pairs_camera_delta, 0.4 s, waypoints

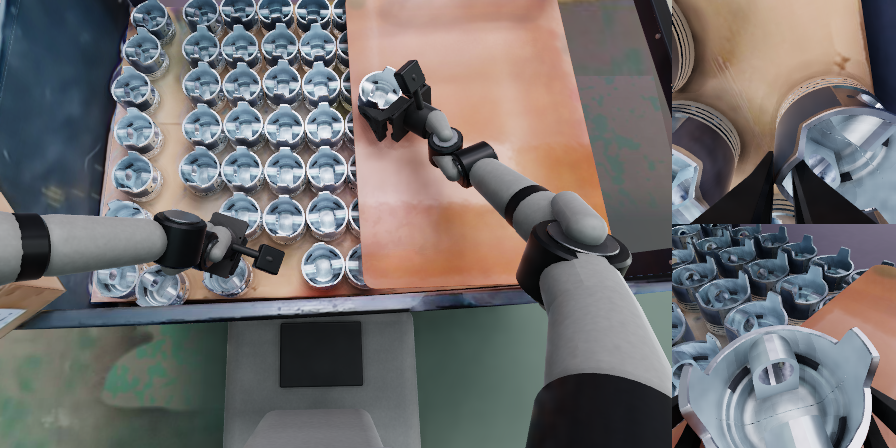R 85 -254 776, -67 -55 50, 71 -68 20, 88. L -197 59 745, -2 28 96, -30 91 -27, 11. Camera 810, 2 -23 -97

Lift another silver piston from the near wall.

R: position x=+2 y=+1 z=+1 rotation rx=-0.4 ry=+0.2 rz=+0.2 grip=+2 | L: position x=+2 y=-2 z=-5 rotation rx=+0.3 ry=+0.7 rz=-0.2 grip=-11
